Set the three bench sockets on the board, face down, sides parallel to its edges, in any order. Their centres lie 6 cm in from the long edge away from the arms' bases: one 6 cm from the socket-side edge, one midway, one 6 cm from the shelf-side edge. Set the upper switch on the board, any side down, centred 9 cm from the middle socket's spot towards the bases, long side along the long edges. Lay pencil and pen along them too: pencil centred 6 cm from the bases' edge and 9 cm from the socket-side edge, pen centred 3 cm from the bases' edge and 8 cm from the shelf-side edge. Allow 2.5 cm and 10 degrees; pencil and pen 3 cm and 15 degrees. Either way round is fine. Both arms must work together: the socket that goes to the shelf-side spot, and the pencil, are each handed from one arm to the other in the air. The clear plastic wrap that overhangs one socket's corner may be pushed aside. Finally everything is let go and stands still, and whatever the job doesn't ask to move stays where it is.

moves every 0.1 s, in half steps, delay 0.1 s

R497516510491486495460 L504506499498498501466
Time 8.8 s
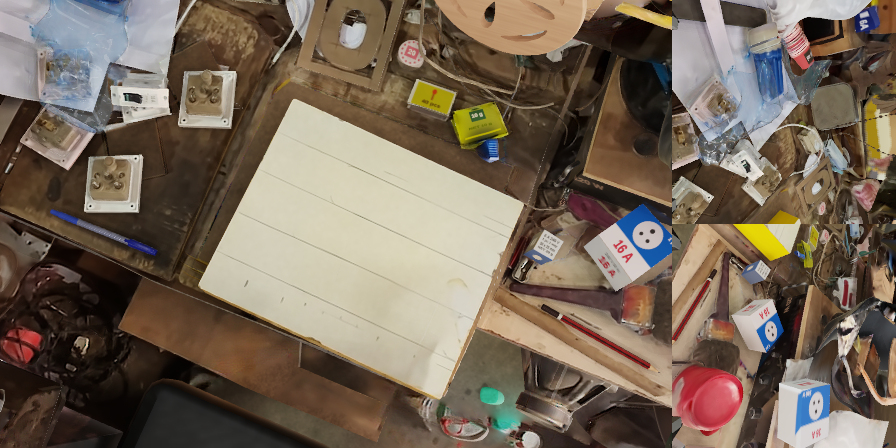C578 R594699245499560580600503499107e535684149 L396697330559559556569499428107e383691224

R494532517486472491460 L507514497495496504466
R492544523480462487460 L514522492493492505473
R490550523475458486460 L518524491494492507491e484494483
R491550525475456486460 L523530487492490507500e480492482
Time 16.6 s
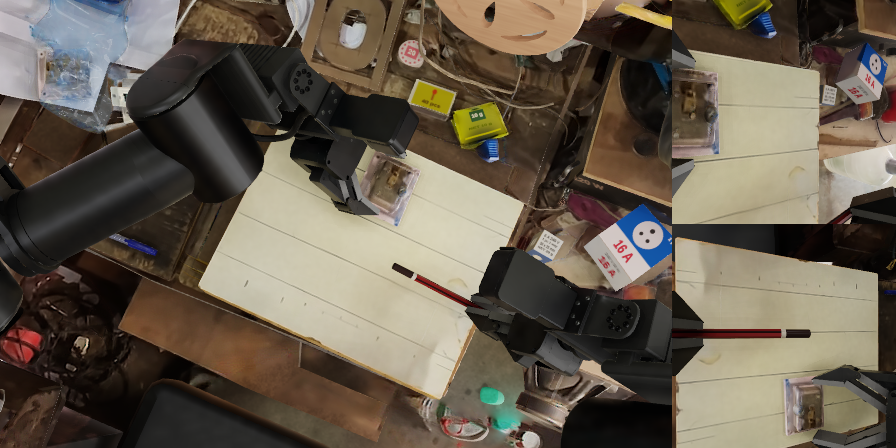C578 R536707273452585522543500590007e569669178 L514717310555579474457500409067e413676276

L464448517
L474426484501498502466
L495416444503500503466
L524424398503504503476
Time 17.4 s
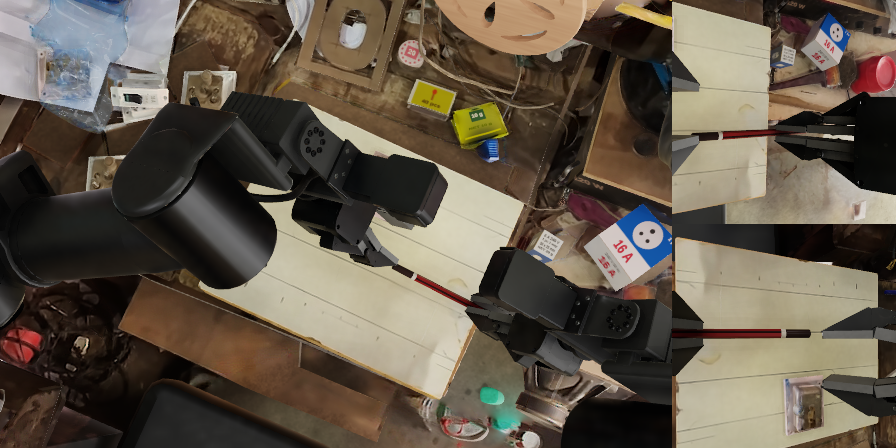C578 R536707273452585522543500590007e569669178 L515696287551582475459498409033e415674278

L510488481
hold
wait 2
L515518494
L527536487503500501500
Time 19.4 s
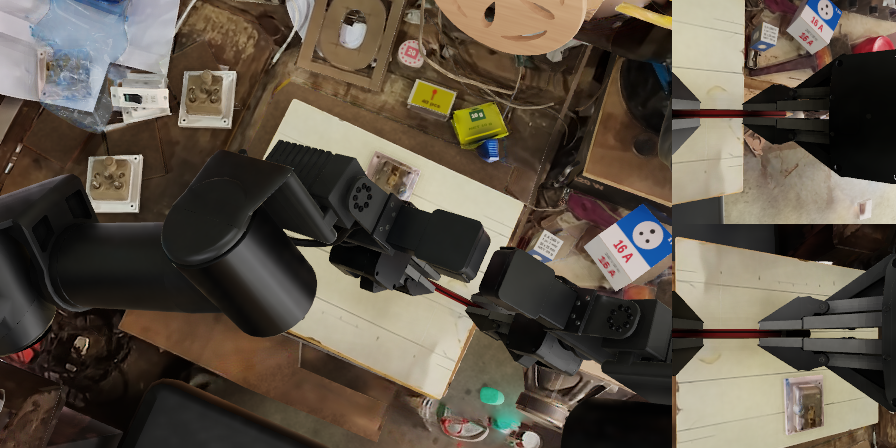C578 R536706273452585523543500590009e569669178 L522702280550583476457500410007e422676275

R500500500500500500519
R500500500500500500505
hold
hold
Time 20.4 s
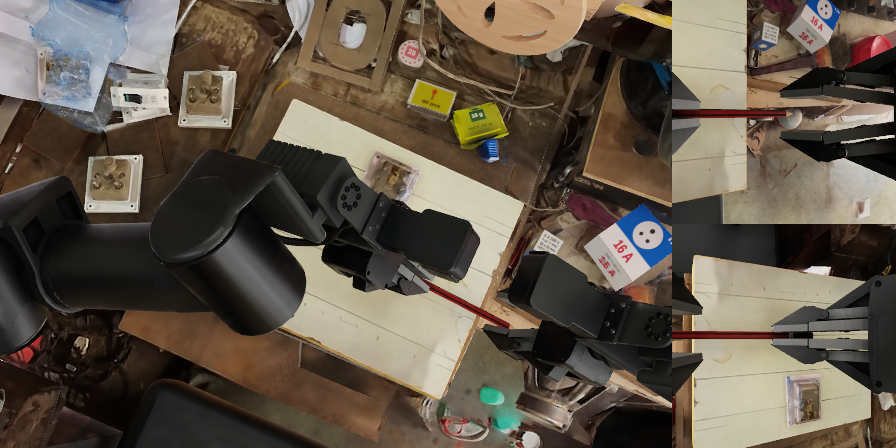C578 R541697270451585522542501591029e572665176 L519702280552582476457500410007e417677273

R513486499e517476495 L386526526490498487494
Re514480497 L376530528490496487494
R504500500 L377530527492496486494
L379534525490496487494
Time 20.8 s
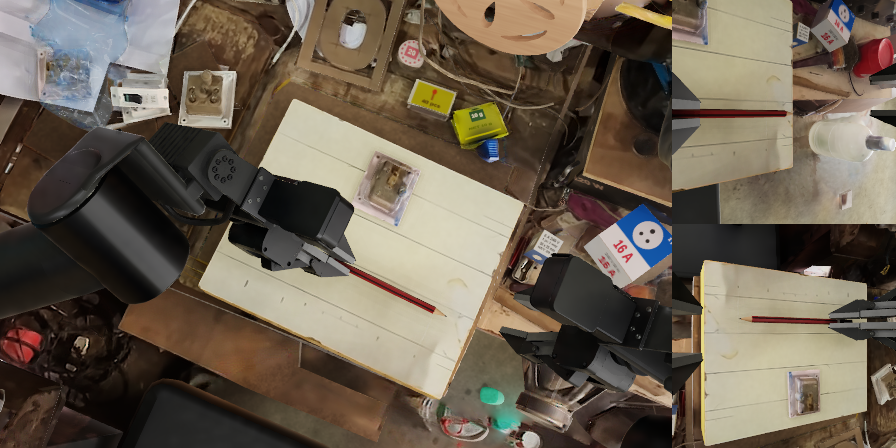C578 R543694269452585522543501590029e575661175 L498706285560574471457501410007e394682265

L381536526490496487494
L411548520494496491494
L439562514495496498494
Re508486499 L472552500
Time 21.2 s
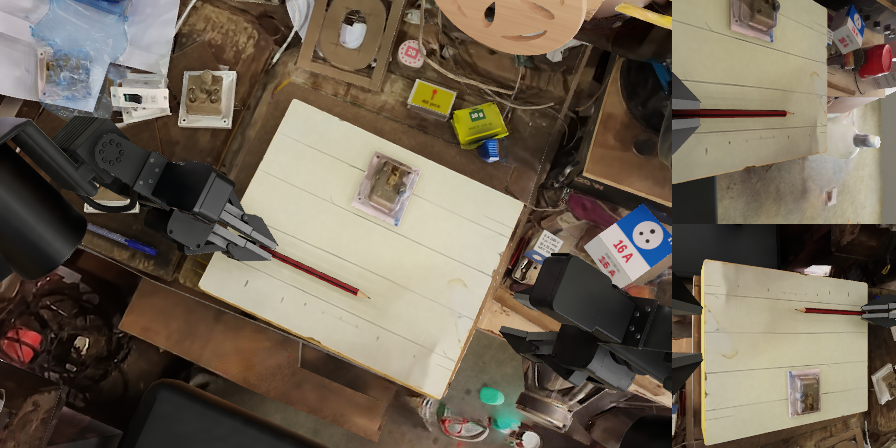C578 R543694269452585522543500590029e575661175 L479713290567567469458501409007e376682255

Re510484498 L487540501
R504500499 L498518501500500500522
L499508498500500500522
L502502499500500500517
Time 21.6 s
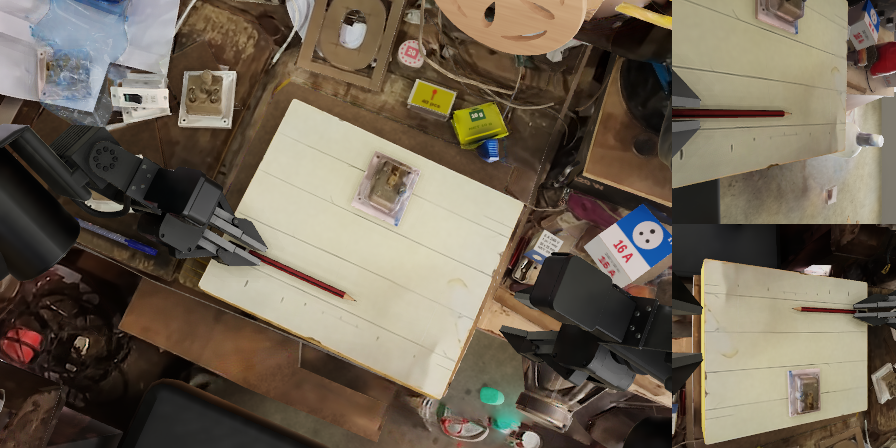C578 R544694269452585523543500590029e576660175 L476719290567567469458499409017e374682252

L500500500500500500505
L500500500
hold
hold
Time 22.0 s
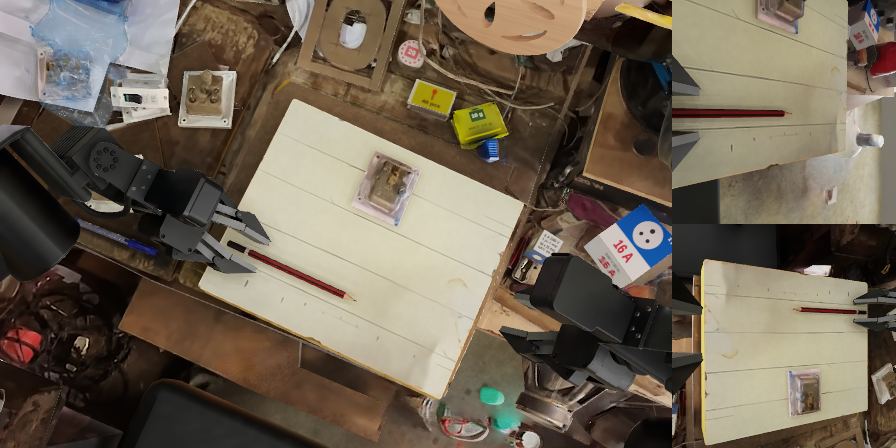C578 R544694269452585522543500590029e576659175 L476719290567567469458499409028e374682252

hold
L482484509
L464466518
L440468556504492511530
L428480585506484521530
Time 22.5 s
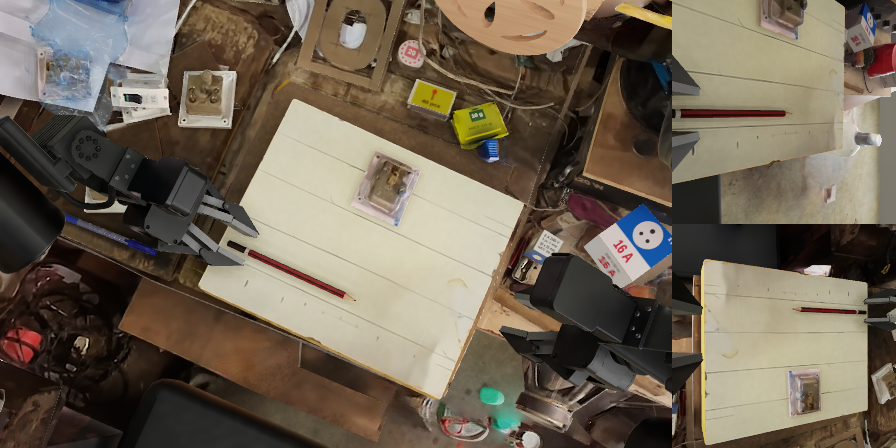C578 R544694269452585522543500590029e576659175 L471715293567568469459499409032e371680253

L426486605508478525520
L430494610508476527505
L430498610508476527500
L431496607508478527500
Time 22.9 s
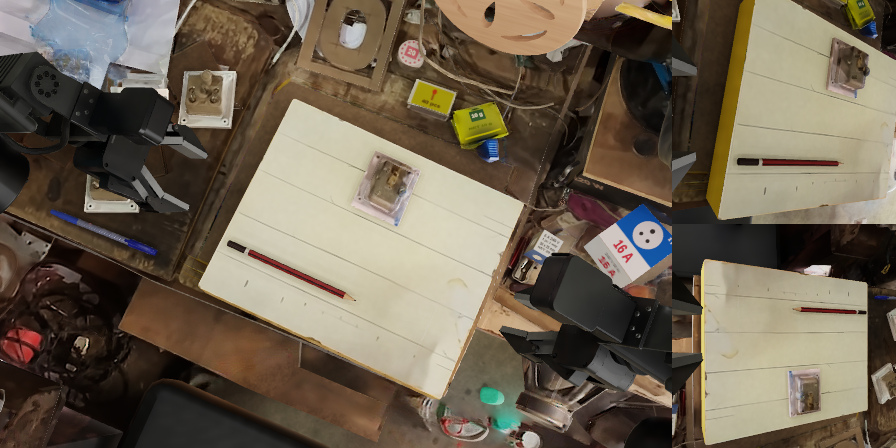C578 R544694269452585522543500590029e576659175 L457714312557580482474497404057e368674261

L429498608507478527500
L431496609508476527500
L439494600508478525500
L446494586506482521500
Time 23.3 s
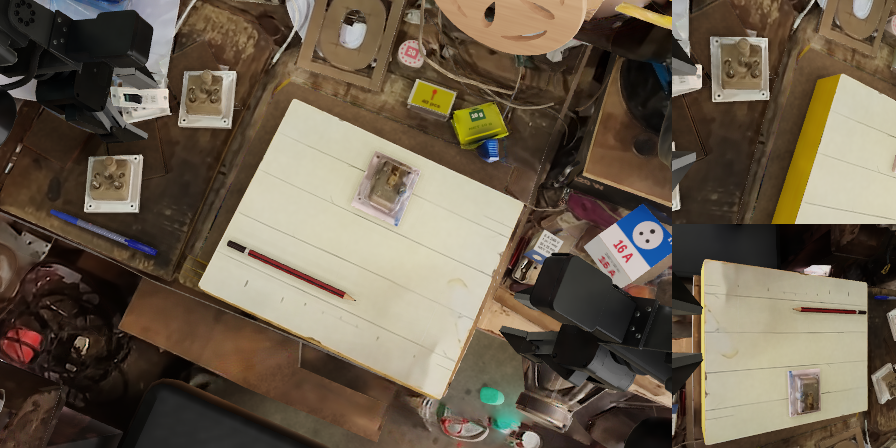C578 R544694269452585522543500590029e576659175 L442715333542590494490498400057e369668269

L471494550504490511500
L492494518
hold
hold
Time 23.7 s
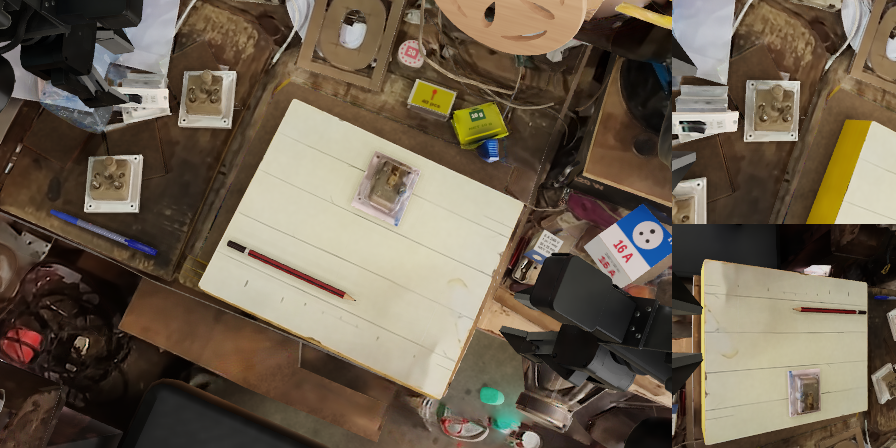C578 R544694269452585522543500590029e576659175 L437714342536593499496500400057e371666274

hold
L502518499498498501500
L506538498498496501500
L511550496
L512552493
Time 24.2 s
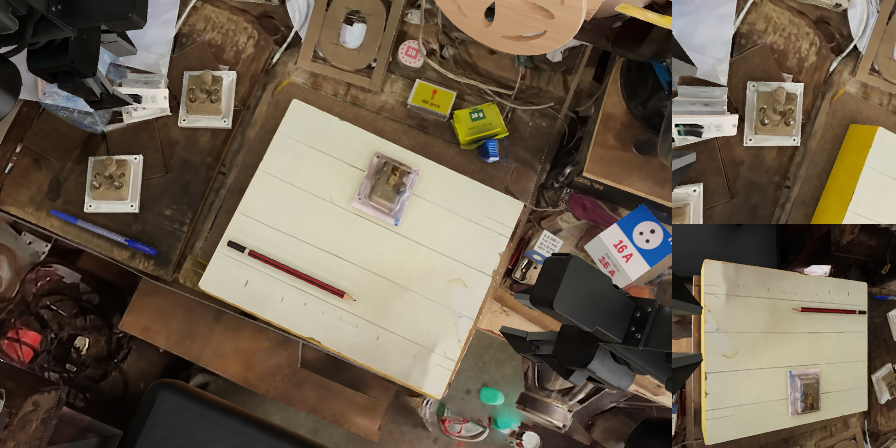C578 R544694269452585522543500590029e576659175 L438718342536593499498500400057e372667273

L509542494
L507532495
L503518497500500500466
L501508497500500500466
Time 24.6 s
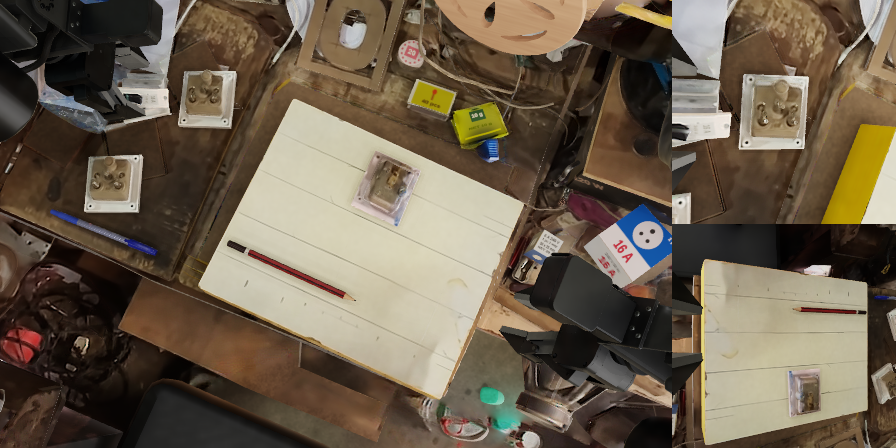C578 R544694269452585522543500590029e576659175 L439725342536593499498500400052e374669272

L501502497500500500476
L502502499500500500488
L502502499500500500488
L502502499500500500488
L502478499
L502456499
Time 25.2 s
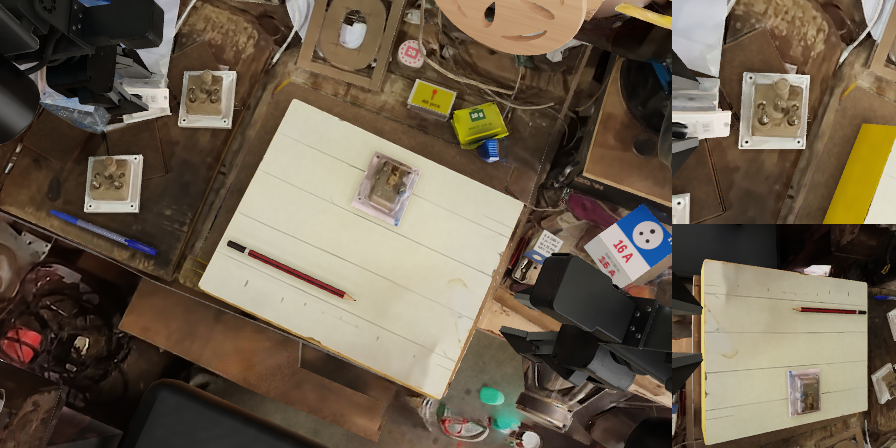C578 R544694269452585522543500590029e576659175 L439726341536593499499499400036e374669272

L500440504
L499438507
L499458507
L500480504
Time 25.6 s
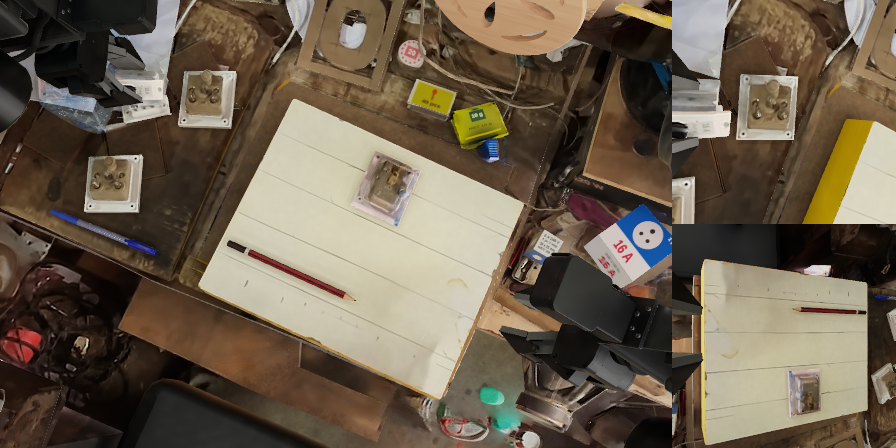C578 R544694269452585522543500590029e576659175 L439717341536593498498499400036e373667274

L499494503
L499496503
L499496503
L499496503
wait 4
L534496471499506498490
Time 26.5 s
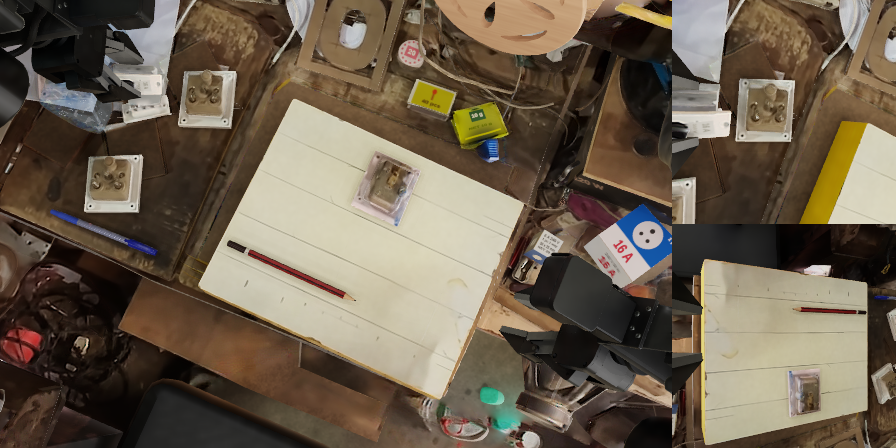C578 R544694269452585522543500590029e576659175 L439715341536593499498499400036e373666274

L568492443497514497490
L600492417494520496490
L608490414494520496490
L613486412493522494490
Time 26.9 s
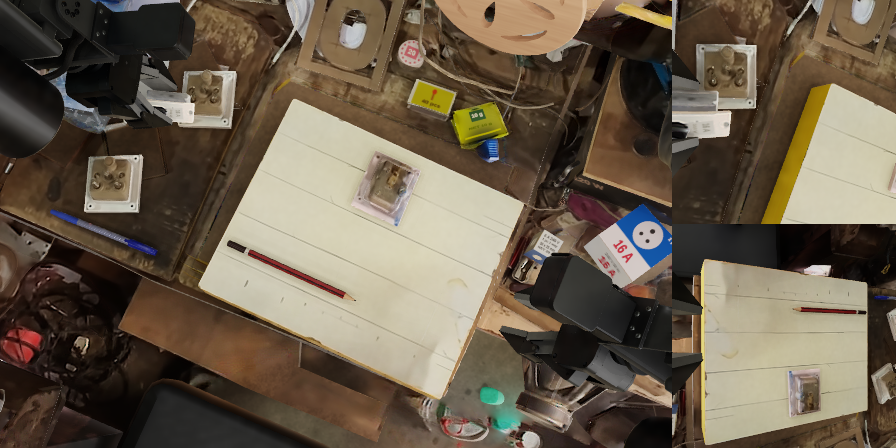C578 R544694269452585522543500590029e576659175 L452714330537593493490497401036e377669275

L612486413493522494490
L612486413494522496490
L611486411494522496490
L611484411495522493490
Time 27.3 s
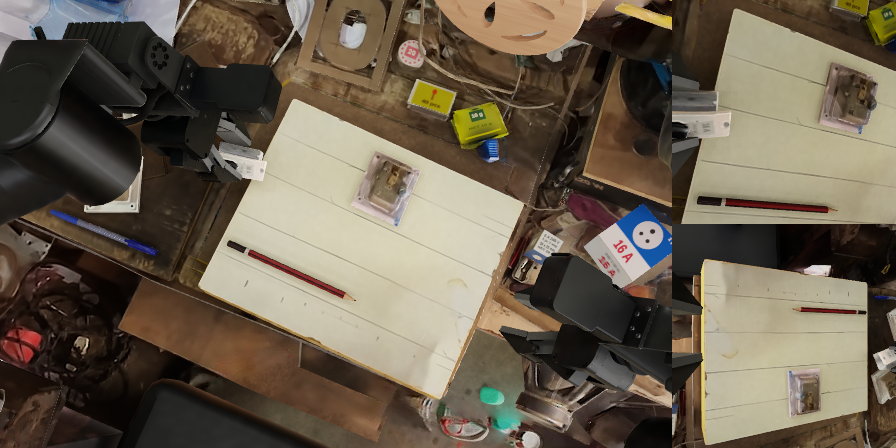C578 R544694269452585522543500590029e576659175 L474711313537591484476493403036e388672277

L611484411495522493490e572500519
L609488411493522494490e578496516
L607488417496522495490
L580518436497516497490
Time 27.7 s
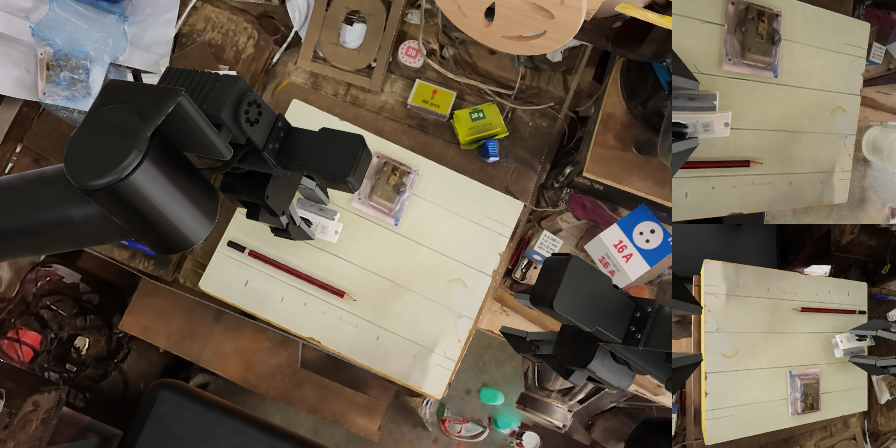C578 R544694269452585522543500590029e576659175 L495709296538589475462490408036e402673279

L553546455497510499490
L522554479
L507544484
L501524493498500501518
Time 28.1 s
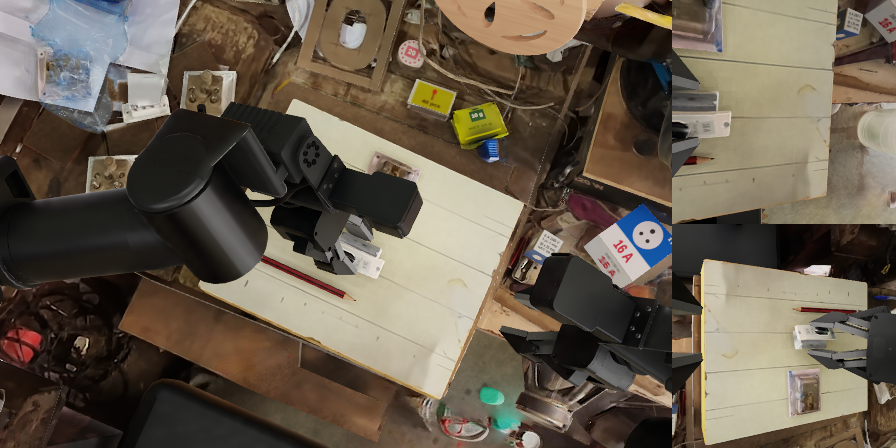C578 R544694269452585522543500590029e576659175 L504716289537588472457489411036e410675277

L501510493497500499518
L502502495499500498514
L500502496
hold
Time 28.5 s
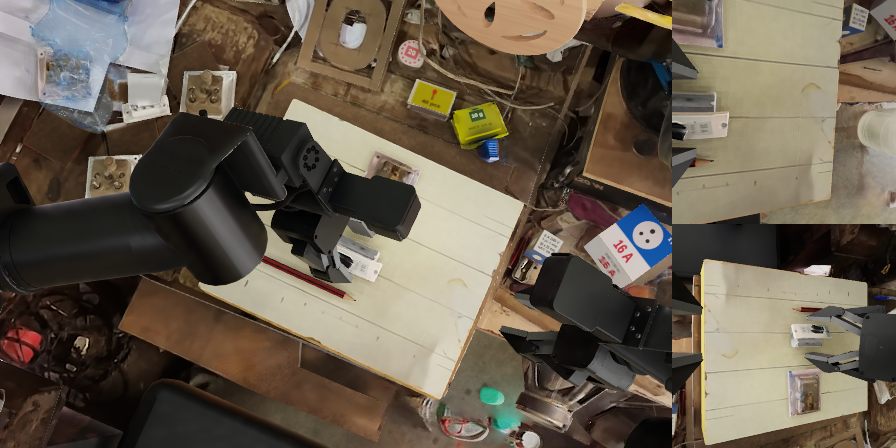C578 R543694269452585522543500590029e576659175 L504718289537588471457489411052e409676276

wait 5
L490476508
L481452516
L451440533502496499516
L425442543503492497516
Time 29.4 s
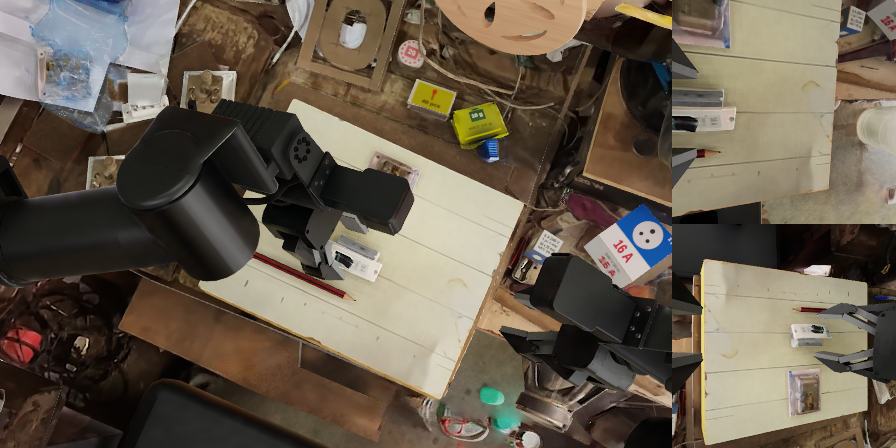C578 R543694269452585522543500590029e576659175 L501712290537588470457488411054e406675277

L399476544505486496511
L386506539505480496500
L379524531503480497500
L379522531502480495500
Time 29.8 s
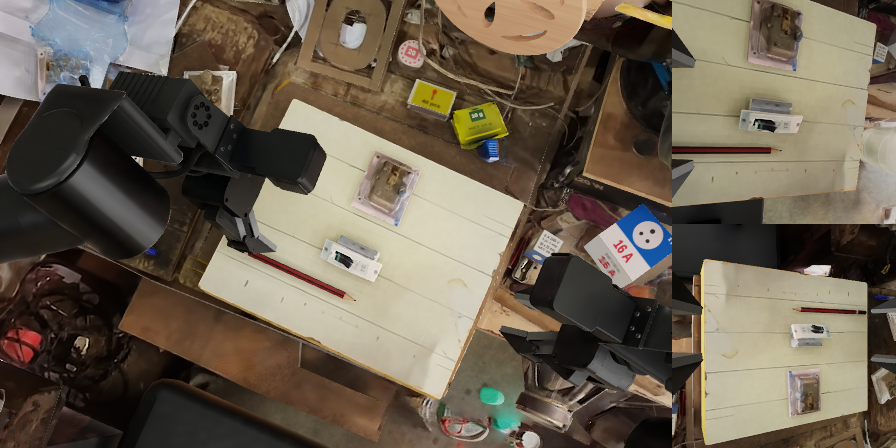C578 R543694269452585522543500590029e576659175 L481708299543587478466493406068e388673275

L377524532500480496500
L377524532501478497500
L377524532503478497500
L379524531503480497500
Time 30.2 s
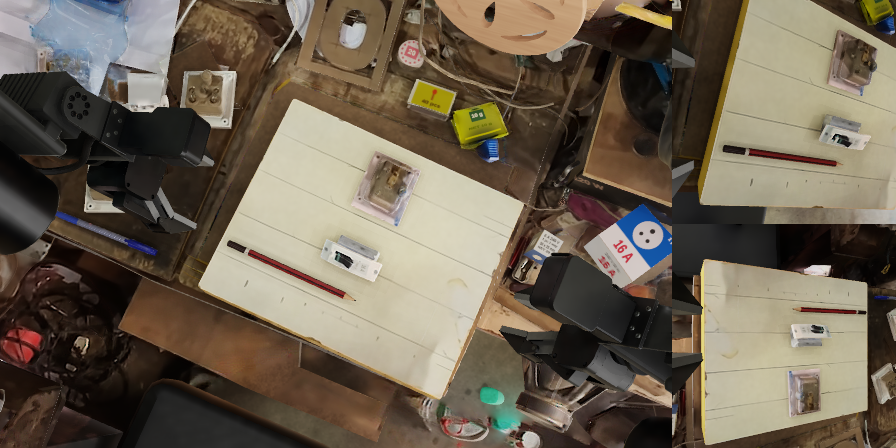C578 R543694269452585522543500590029e576659175 L458711306549586487479497402068e368673263

L374526531501480497500
L374526531501478497500
L383526529501480497500
L394524525499482498500
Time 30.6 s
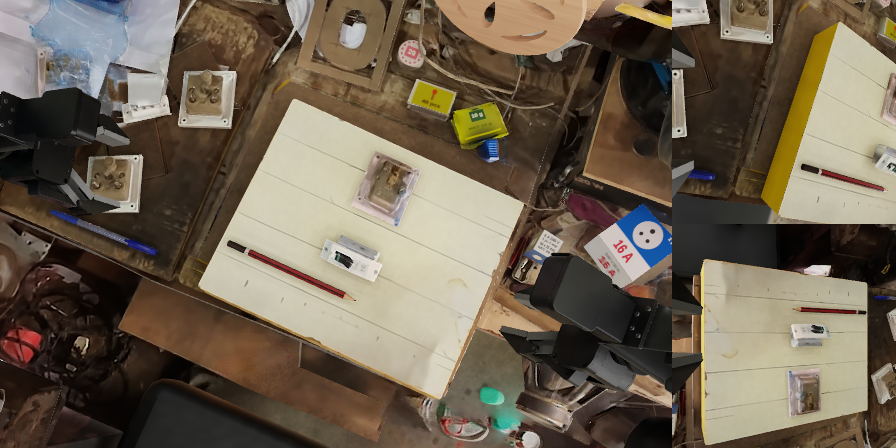C578 R543694269452585522543500590029e576659175 L435715313554584496492500400068e355669249

L436516512498488501500
L477508503
hold
hold
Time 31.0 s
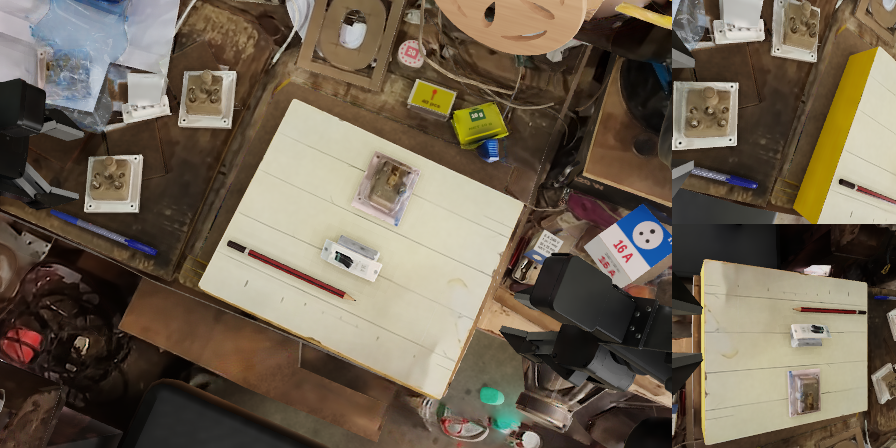C578 R543694269452585522543500590029e576659175 L425717315554584499499499400068e352668243

hold
L506518500
L513538499
L516548498
L517548500
L515538500
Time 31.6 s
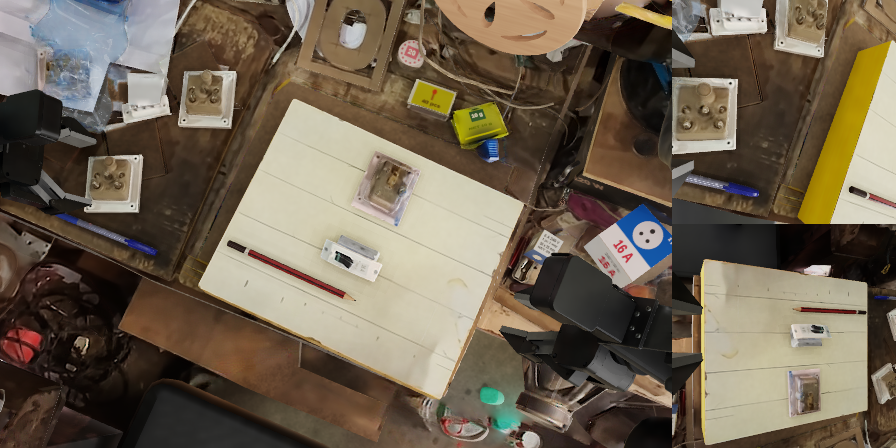C578 R543694269452585522543500590029e576659175 L427724315554584499499500400068e354670243

L513528499
L507514501501500497469
L503504501501500497469
L498500501500500500478
